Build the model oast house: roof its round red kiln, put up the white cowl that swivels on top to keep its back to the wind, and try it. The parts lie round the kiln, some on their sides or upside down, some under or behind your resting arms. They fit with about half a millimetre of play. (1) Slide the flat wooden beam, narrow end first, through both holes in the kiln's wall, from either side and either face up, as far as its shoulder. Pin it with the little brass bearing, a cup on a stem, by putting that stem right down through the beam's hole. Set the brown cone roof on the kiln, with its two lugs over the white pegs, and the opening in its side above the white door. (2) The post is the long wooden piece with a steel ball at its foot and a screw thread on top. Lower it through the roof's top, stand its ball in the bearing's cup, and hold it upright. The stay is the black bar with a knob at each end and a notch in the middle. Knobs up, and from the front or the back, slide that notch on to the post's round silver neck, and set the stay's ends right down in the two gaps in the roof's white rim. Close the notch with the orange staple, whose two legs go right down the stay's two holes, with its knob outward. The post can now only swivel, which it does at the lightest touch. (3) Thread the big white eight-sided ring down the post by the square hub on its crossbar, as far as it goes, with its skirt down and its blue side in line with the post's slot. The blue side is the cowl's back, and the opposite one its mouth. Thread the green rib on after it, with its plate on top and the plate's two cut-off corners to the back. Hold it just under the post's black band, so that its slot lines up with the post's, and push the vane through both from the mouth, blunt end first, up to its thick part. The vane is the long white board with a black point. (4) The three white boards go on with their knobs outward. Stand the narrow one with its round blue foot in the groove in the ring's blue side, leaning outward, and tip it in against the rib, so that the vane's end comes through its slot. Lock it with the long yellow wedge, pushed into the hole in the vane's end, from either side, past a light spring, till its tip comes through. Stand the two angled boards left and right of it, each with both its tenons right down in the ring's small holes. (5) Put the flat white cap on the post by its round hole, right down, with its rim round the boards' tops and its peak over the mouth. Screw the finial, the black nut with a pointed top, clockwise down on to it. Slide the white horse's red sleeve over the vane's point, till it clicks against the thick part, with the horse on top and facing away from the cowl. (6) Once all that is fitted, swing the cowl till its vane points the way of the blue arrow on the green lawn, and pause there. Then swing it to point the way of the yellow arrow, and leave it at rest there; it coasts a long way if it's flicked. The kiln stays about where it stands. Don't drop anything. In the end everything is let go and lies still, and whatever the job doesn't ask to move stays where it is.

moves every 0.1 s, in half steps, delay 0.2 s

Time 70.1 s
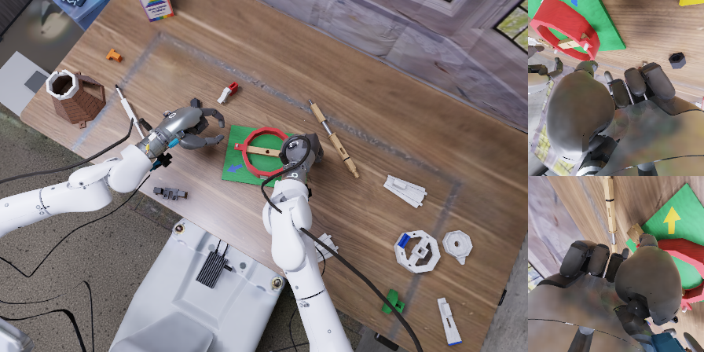C577 R525720314540591509484517403034e532669186 L468716329574567500500500600022e342667254

L452500487
L452500487
L440498482500500502500
L422502482499500506500
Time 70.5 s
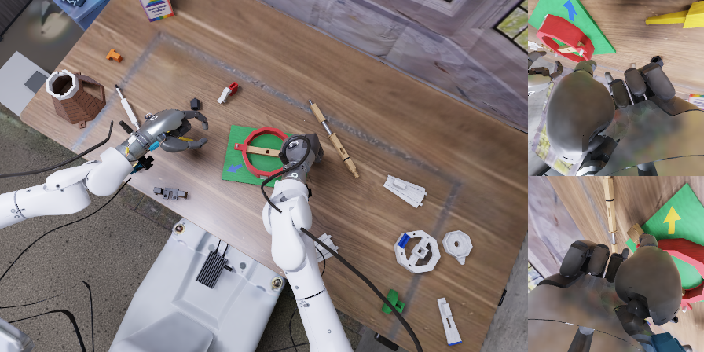C577 R525720314540591509484517403034e532669186 L457715326573569500500500600024e333660251

L452504487
L452504487501500504507
L439500482499500504507
L423506480
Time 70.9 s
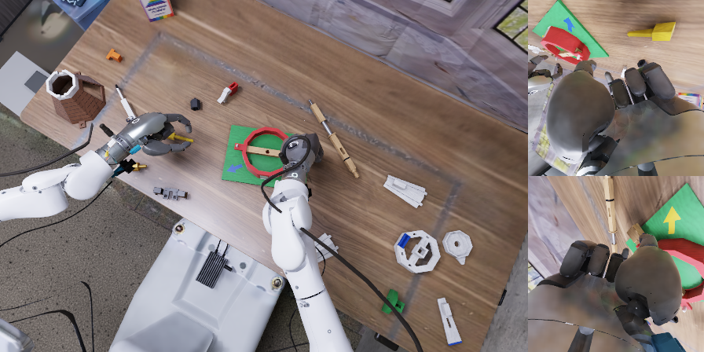C577 R525720314540591509484517403034e532669186 L446714324571570501499499600027e325651248

L452506487
L450508486501500504500e479480466
L436506483501500504500e474478453
L420512482497498505500
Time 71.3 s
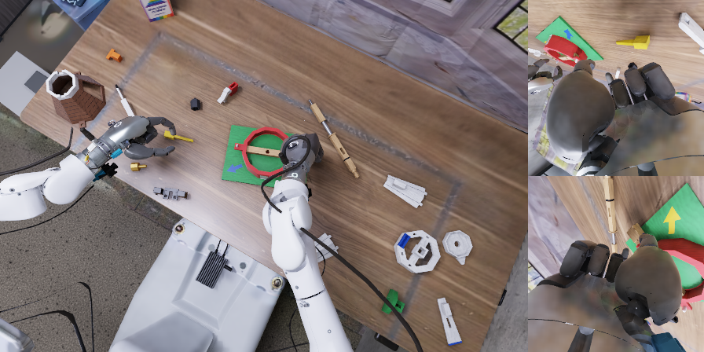C577 R525720314540591509484517403034e532669186 L436714321570572501500499600030e320643245

L447510488
L450510486499500504506
L439508482499500504506e481488450
L420516482499498506500e479486440
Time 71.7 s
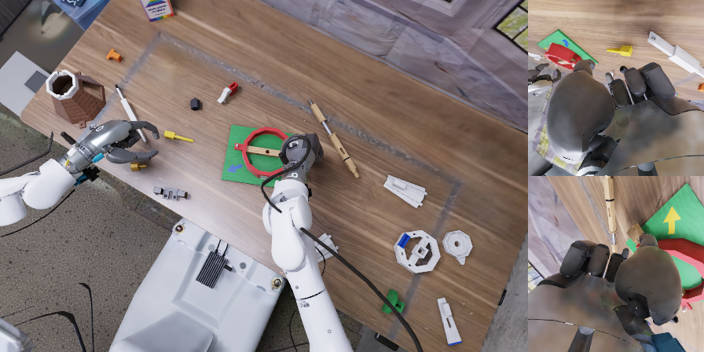C577 R525720314540591509484517403034e532669186 L425715319569573501500499600033e315639237

L447510490
L449512490
L440512484499500504500
L428518483497498505500
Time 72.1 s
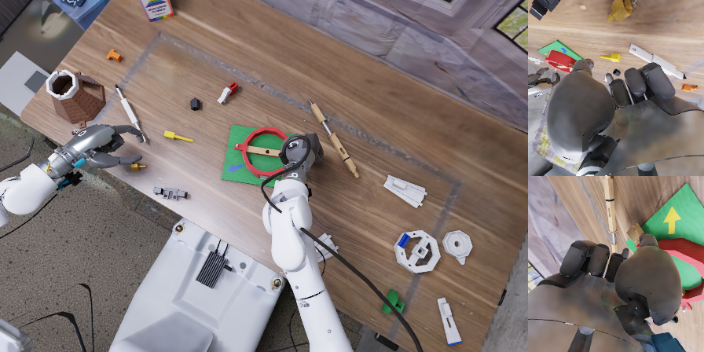C577 R525720314540591509484517403034e532669186 L414716316567574501500499600035e313636229

L449512488
L459512491
L463512489500500502500
L463516491
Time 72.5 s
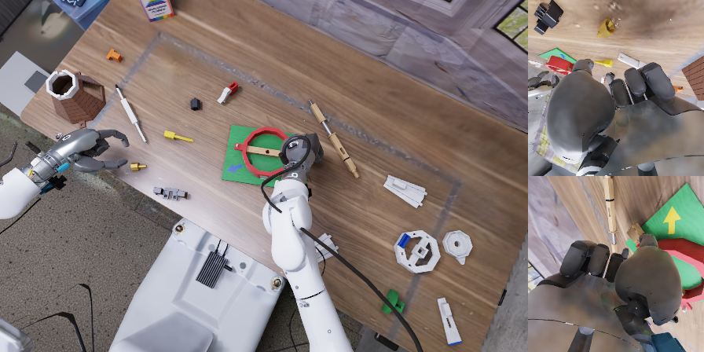C577 R525720314540591509484517403034e532669186 L403718314566575501499500600035e311634224

L471512493
L477510493499500504500
L481508494
L483506494
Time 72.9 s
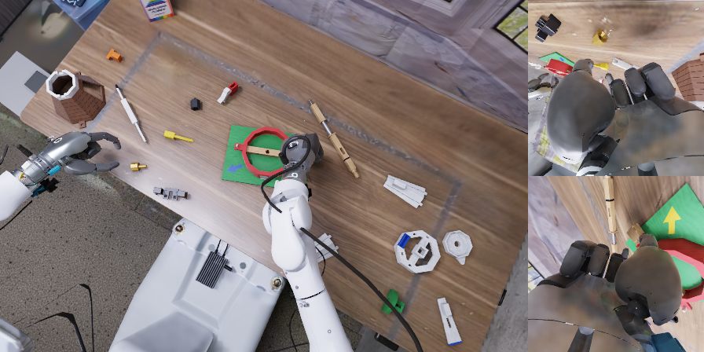C577 R525720314540591509484517403034e532669186 L398720313565576501499500600035e310633222

L483506494
L483508494
L485508494
L491506496
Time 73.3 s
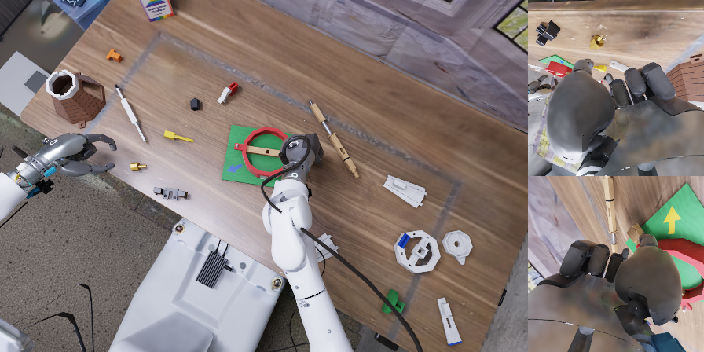C577 R525720314540591509484517403034e532669186 L395721312565576501499500600035e310632221

L495504497
hold
hold
hold
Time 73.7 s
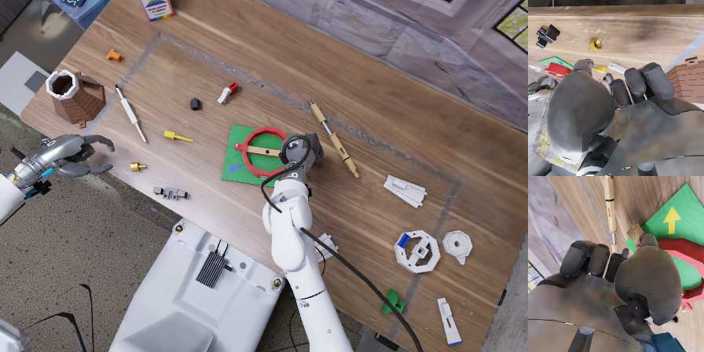C577 R525720314540591509484517403034e532669186 L393722311564577501499500600035e310633221

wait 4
L513526497500496500500
L524548493500492500500
L525544489498494501500
L525536491498496500500
L526530496500496500500
L524532495500496500500
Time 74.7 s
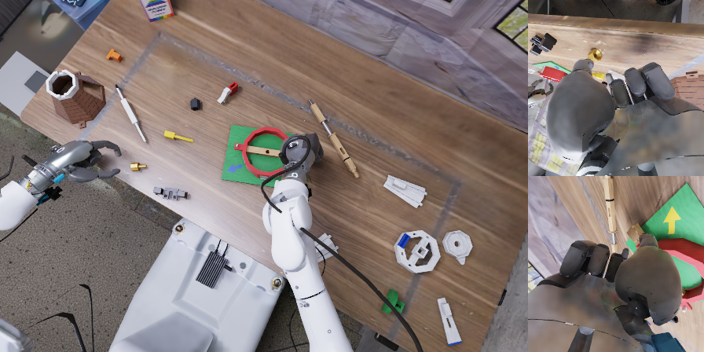C577 R525720314540591509484517403034e532669186 L397729310564577504494500600035e312637222

L519522496
L516516500
L512516503
L512514503
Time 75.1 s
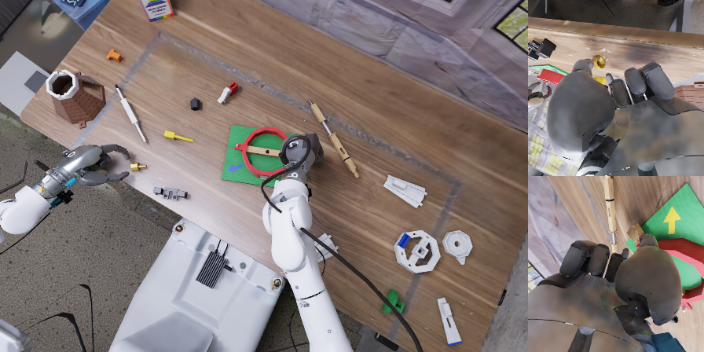C577 R525720314540591509484517403034e532669186 L400734310564577505493500600035e313641223

L510512500
L508510500
L508510502
L510510502
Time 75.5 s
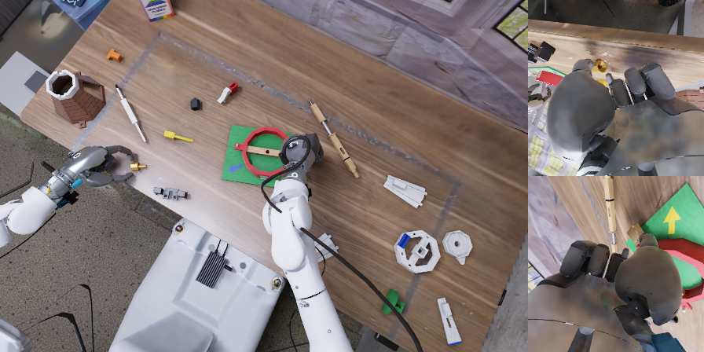C577 R525720314540591509484517403034e532669186 L402737309564577504493500600035e314643224

L506506501
L504504501500498500463
L500502502500498500463
L500502502500500500481
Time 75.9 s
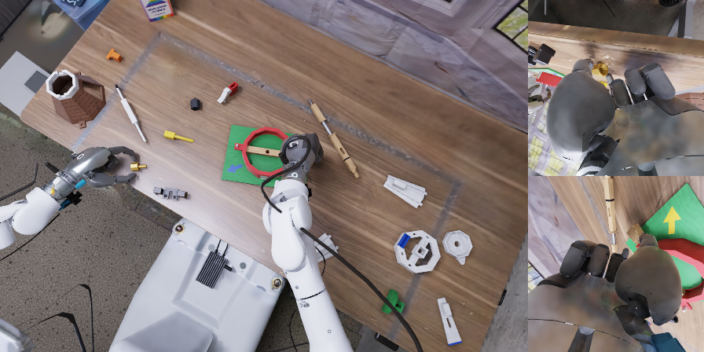C577 R525720314540591509484517403034e532669186 L403738310564577505492500600021e315645224

L500500500500500500481
L500500500500500500481
hold
hold
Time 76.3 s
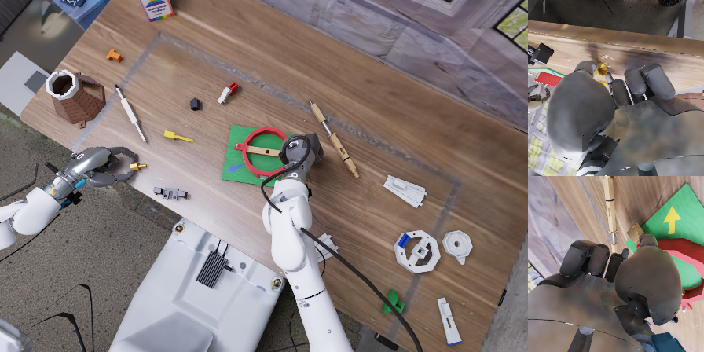C577 R525720314540591509484517403034e531669185 L403738310564577505492500600021e315644224

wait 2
R501498496510504510500 L508472500501502502490
R500496490520510521500 L514442501505506505490
R508504485513510513500 L514450503505506503490
R504506484511510513500 L530464505512512509490
R501498488520510521500 L548472505518520519490
R504500482523512526496 L569462506522526520490
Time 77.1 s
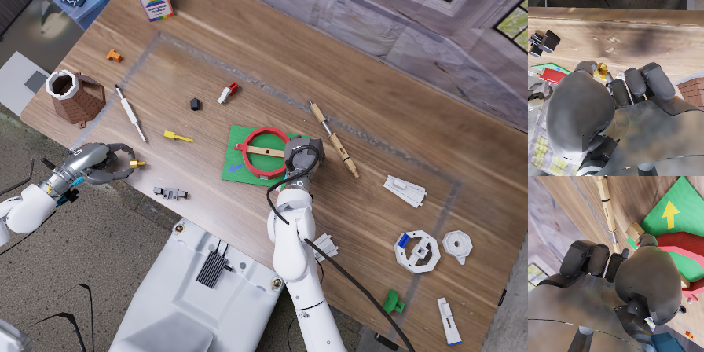C577 R524719313531593518476526406034e530671179 L406731310560580506497496600021e313640227

R507504477521514525500 L570464508525526518490
R505502481521514523500 L569470506522526520490
R504502482523514524500 L569472506522524520490
R502504482523514526496 L570470506524526520490e515514534
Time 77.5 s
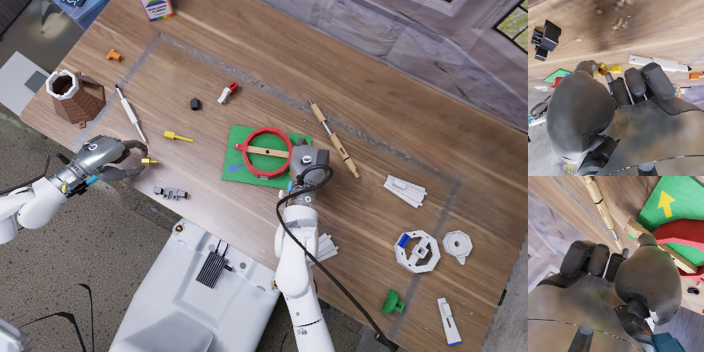C577 R525717311516593532463536414033e526674170 L418725311548587509516481597021e315638235

R503504480523514526500 L569472506522526520490e516522526
R502502482523514526500 L568472509521522517490
R502502482523514526500 L567472511525524518490
R502504482521514525495 L570474508524526520490e523528534
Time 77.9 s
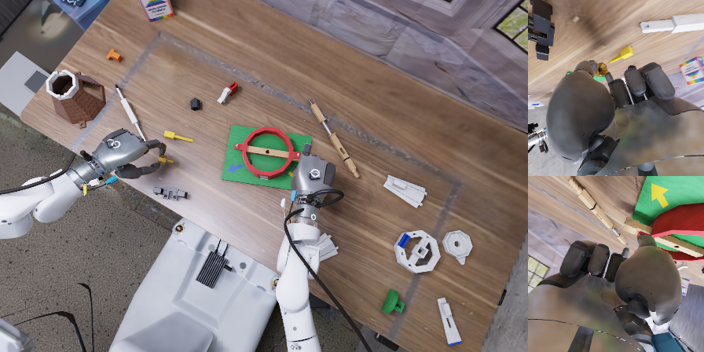C577 R524716309502588548448542426029e520678162 L430721313537592516536470588021e318640242

R505508481521514525495 L569476506522526520490e526540522
R502506482523514526500 L570474508521524517490
R505506481521514525500 L570474510523524518490
R502506482521512525500 L572476508523524518490
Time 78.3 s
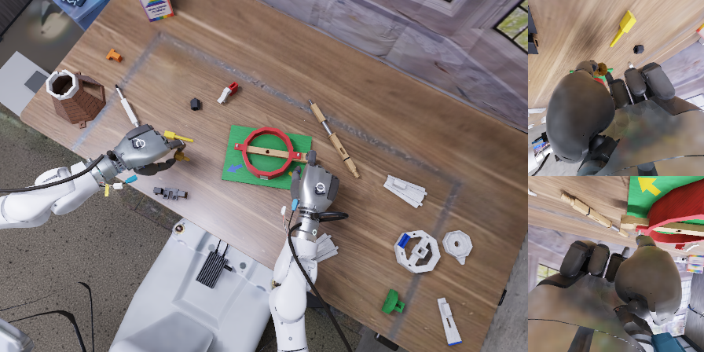C577 R524715307492577563434543439023e513681156 L442717314526593525556464574021e323645250

R504506482521512523500 L572478506523526518490
R503510486511508513500 L572480508523526518490
R504512493501504504500 L567482511523524518490e546542531
R503504497 L570482510523524518490e552540533
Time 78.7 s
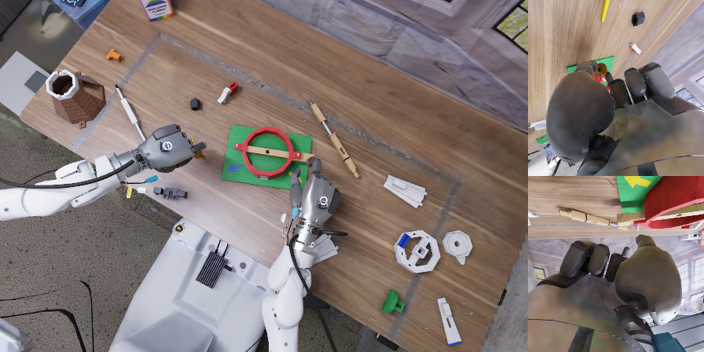C577 R524715304486567573424540449023e507683153 L455714315518591537574463556021e330652256

R503502497 L570482508523524518490
R502502499 L570482510522524520490
L570484510522524520490
L570482510523526518490
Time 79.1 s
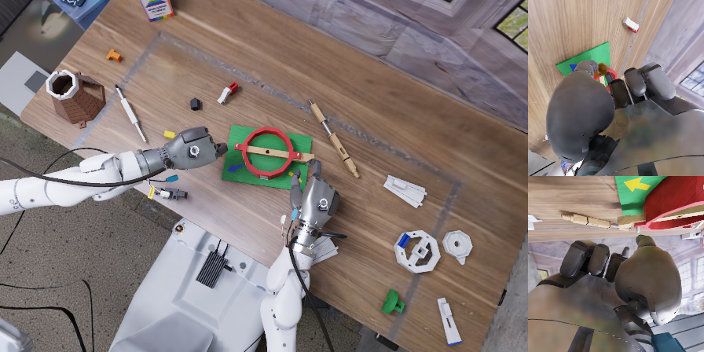C577 R524715304486567573423540450023e506683153 L467713316511587548587468537021e340658263

L570484508523526518490
L570488510524524520490
L570488508524524520490
L570490506522526520490
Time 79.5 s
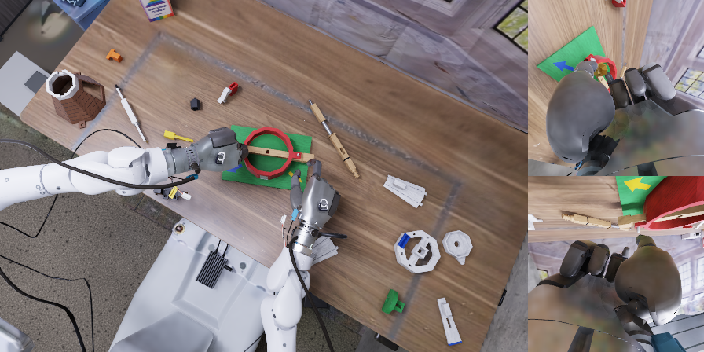C577 R525715304486567573423540450023e506683153 L480712318509579560596477516021e353661272

L566492507522524520490
L543492508514514511490
L538494505510512509490
L536498506512514511490
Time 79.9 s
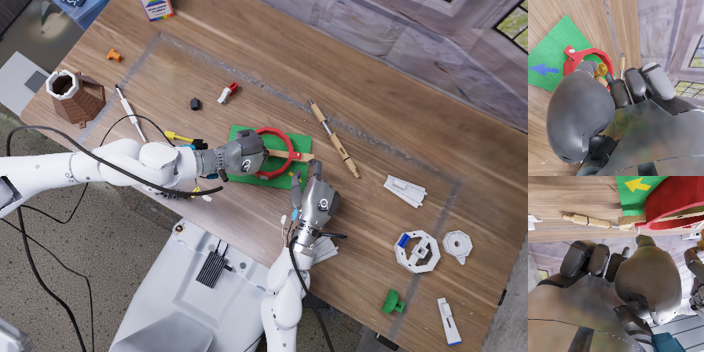C577 R525715304486567573423539450023e506683153 L491711318509572569599488499021e365661279

L538498503512514509490
L532496503511510507490
L522504501507508506490
L516506500505506505490
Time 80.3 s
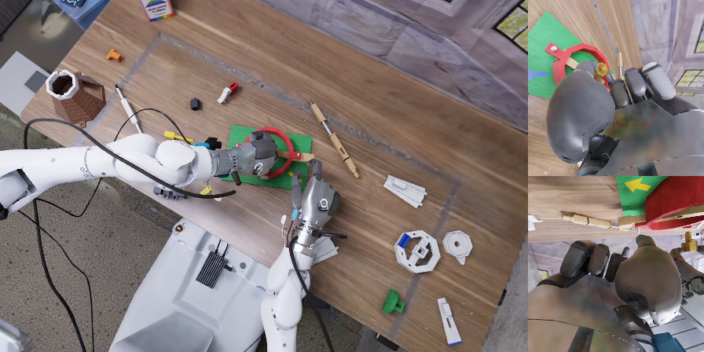C577 R525715304486567573423539450023e506683153 L497711320510567574599496491021e372660282

L512508503503504503490
L512508503503504503490
L510510502503504503490
L510508500
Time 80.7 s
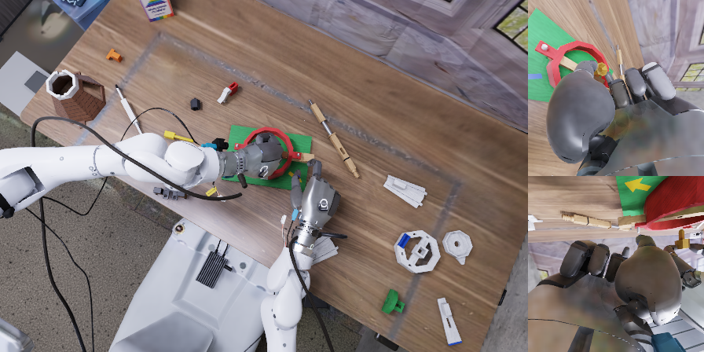C577 R525715304486567573423539450023e506683153 L499714320511565575599499487021e375660283

L508504500
L504498499
L504496501
L504496501
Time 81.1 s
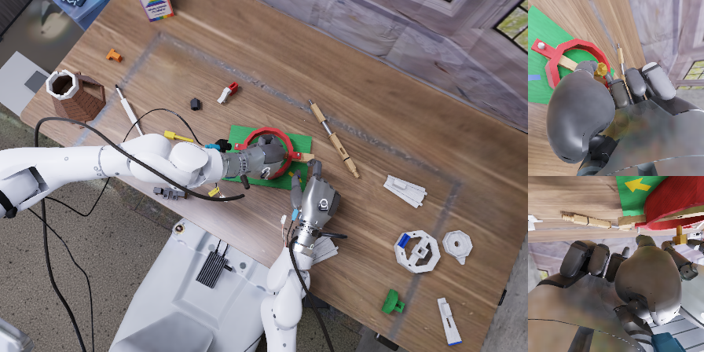C577 R525715304486567573423539450023e506683153 L500715320511565575599500486021e377660283

L504496501
L504496501
L502496500
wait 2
L500504500499502504490
L500510498496502507490
L500512498497500505490
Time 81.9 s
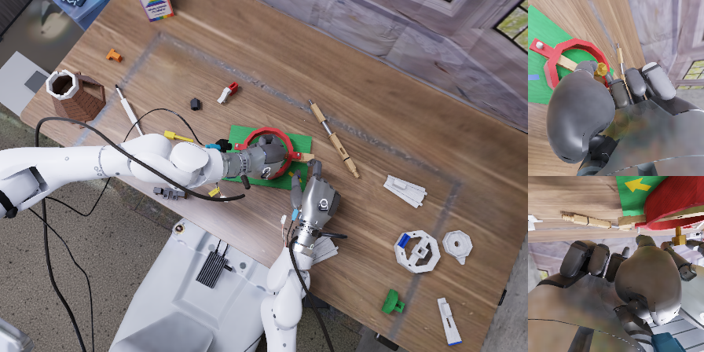C577 R525715304486567573423539450023e506683153 L500715320510565575599501485021e378660283

L500512498497500505490
L499516498497500505490
L500512500
L500510500
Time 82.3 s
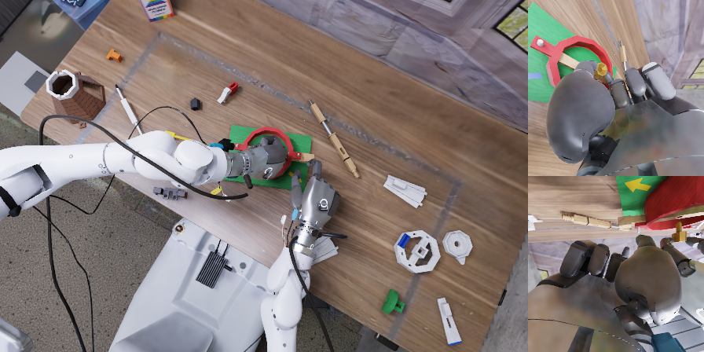C577 R525715304486567573423539450023e506683153 L501717319509567574599504485021e379660283

L498508500
L499508498
L499510498
L498512500
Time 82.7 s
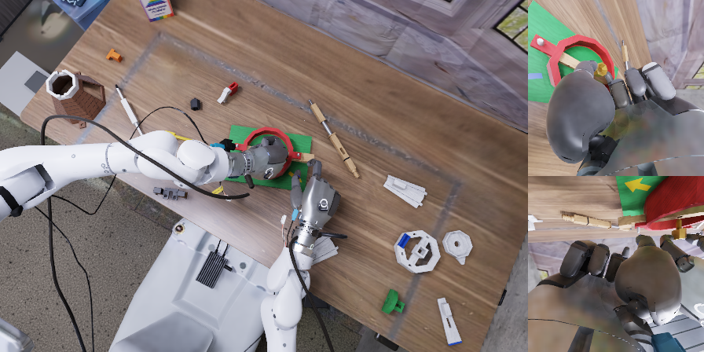C577 R525715304486567573423539450023e506683153 L501718319508567574599504485021e380660283

L499516498
L499518498
L499516496
L497522495
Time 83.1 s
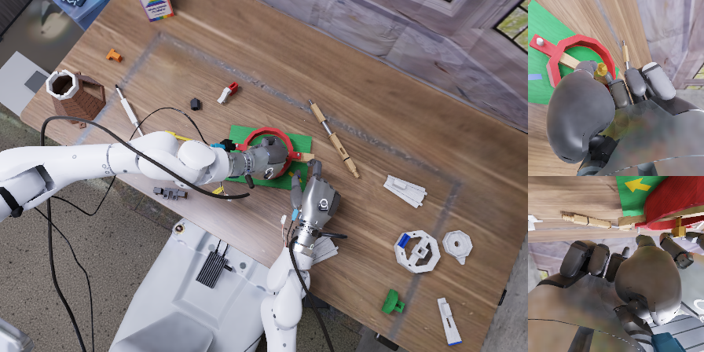C577 R525715304486567573423539450023e506683153 L501719320509567574599504485021e380660283

L500500500500500500490
L500500500
hold
hold
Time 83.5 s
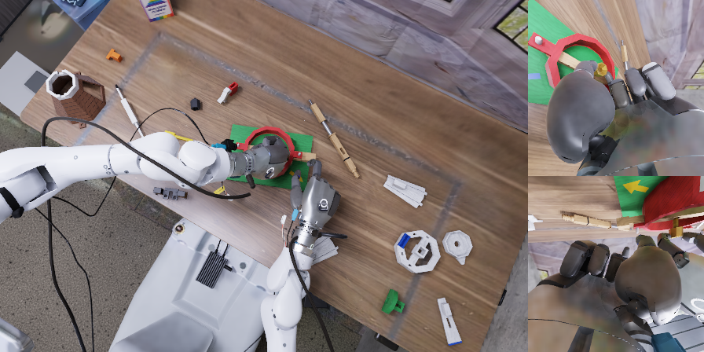C577 R525715304486567573423539450023e506683153 L502720320509567574599503485021e380660283

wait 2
L500498500
L500494500
L500494500
L500496500
L500498500498500501490
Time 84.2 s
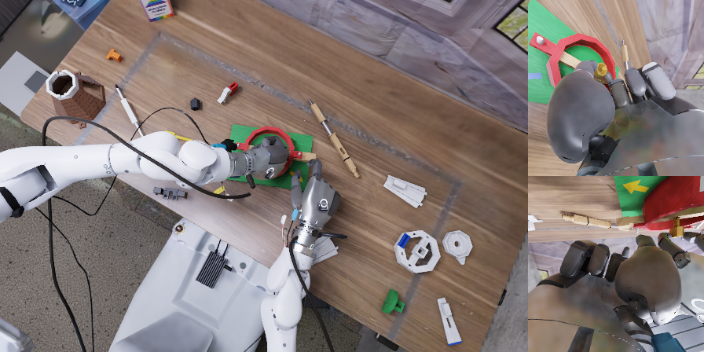C577 R525715304486567573423539450023e506683153 L502719320509567574599504485021e381660283

L498498500
L500498502
hold
L500504498
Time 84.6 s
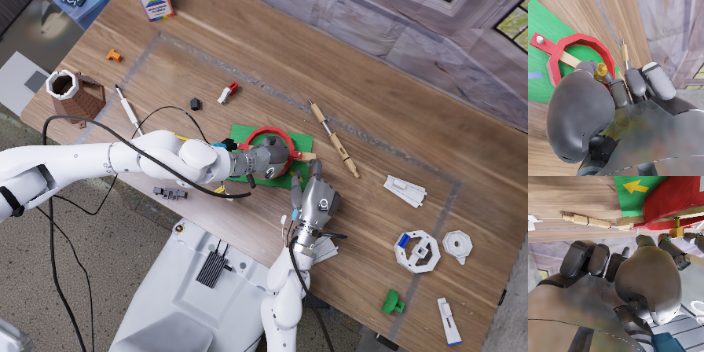C577 R525715304486567573423539450023e506683153 L502719320508567574599504485021e381660283

L500506498
L500510498
L499510496
L499512496
L499512496
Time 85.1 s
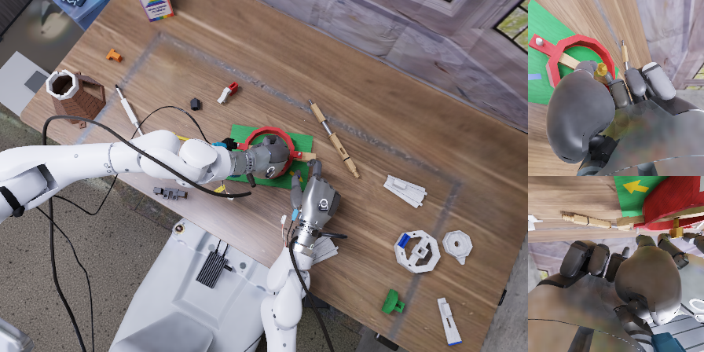C577 R525715304486567573423539450023e506683153 L502720320508567574599504485021e381660283

L499512496
L499512498
L500500500
L500500500
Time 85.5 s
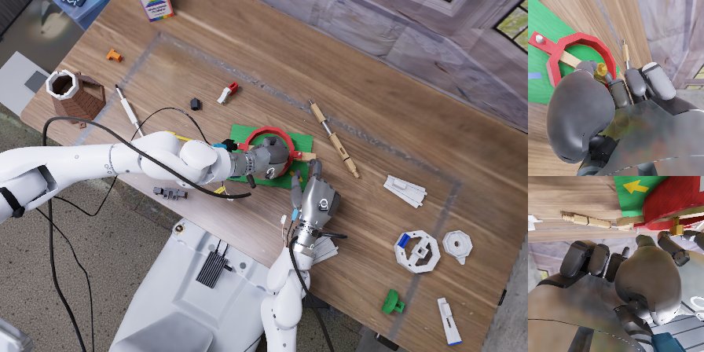C577 R525715304486567573423539450023e506683153 L502721320509567574599504485021e381660283

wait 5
L500500500
hold
L502502500
hold
hold
L499500498
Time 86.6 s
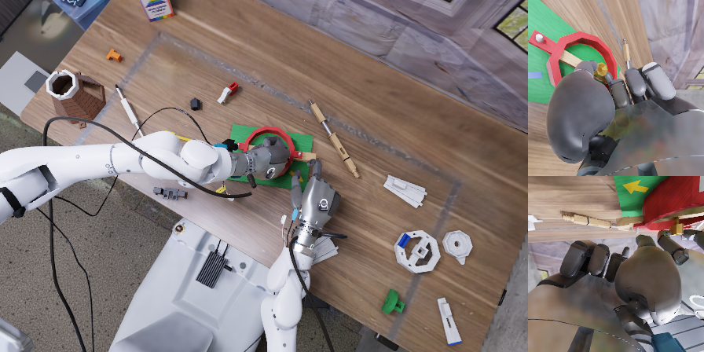C577 R525715304486567573423539450023e506683153 L502721320508568573599504485021e381660283

hold
L498502500
L498504501
L498508501
L500510500
L500514500
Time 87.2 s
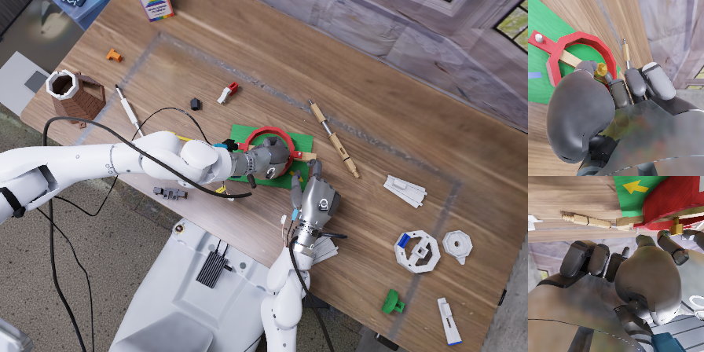C577 R525715304486567573423539450023e506683153 L502721320509567573599504485021e381660283

L500516500
L498514500
L498510500
L500506500
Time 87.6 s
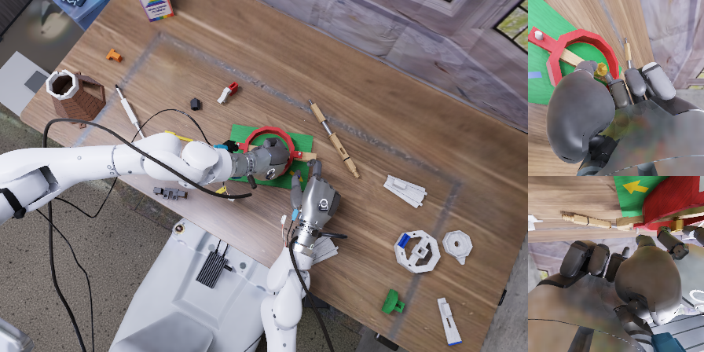C577 R525715304486567573423539450023e506683153 L502723320509567573599504485021e381661283

L500506500
L500506500
L500508500
L500500500
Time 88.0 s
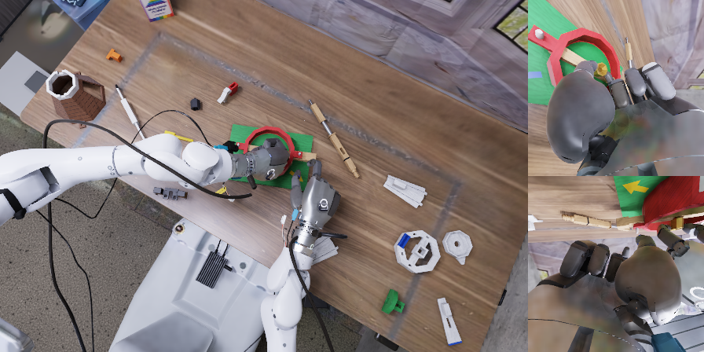C577 R525715304486567573423539450023e506683153 L502724320509567573599504485021e381661282

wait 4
L502500500
L502500500
L500500500
hold
hold
L500502502
hold
L502502500
hold
L500502500
L500504500
L500506500
L500504500
L500500500
